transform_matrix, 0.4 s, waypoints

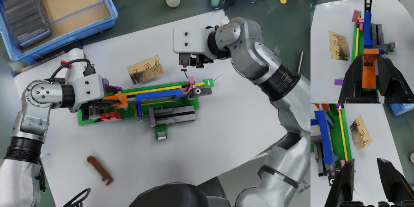R 354 -126 192, 25 49 -84, 94 -32 9, 31. L 310 54 172, -13 -79 -59, -99 16 0, 19. Camera 155 4 824, 17 -5 -98, -30 -95 0
right matrix: 0.218 0.945 0.245 0.354 0.811 -0.315 0.492 -0.126 0.542 0.092 -0.835 0.192; gripper: 0.031
left matrix: -0.100 -0.987 -0.128 0.310 -0.586 0.162 -0.794 0.054 0.804 -0.004 -0.595 0.172; gripper: 0.019

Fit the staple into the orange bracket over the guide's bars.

right matrix: 0.220 0.944 0.246 0.354 0.812 -0.316 0.490 -0.127 0.541 0.092 -0.836 0.192; gripper: 0.032
left matrix: -0.098 -0.987 -0.130 0.310 -0.587 0.163 -0.793 0.054 0.804 -0.002 -0.595 0.164; gripper: 0.000
